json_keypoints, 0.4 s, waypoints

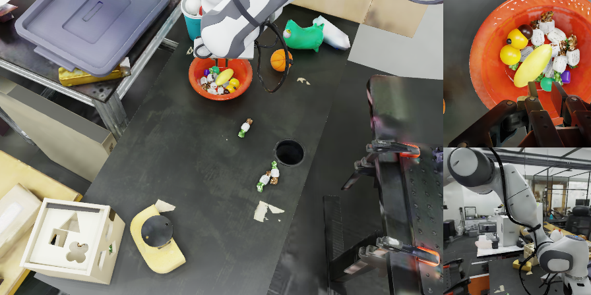R 536 -409 83, -1 -8 -100, 100 1 -1, 22. Camera 503 243 868, 2 -45 -89, -100 -7 1
{"arm": {"points": [537.6, -399.9, 202.7, 515.4, -409.5, 83.3, 557.3, -409.1, 82.8]}}

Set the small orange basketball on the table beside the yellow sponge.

{"arm": {"points": [373.0, -479.3, 227.4, 352.8, -479.7, 107.3, 394.7, -479.4, 107.5]}}
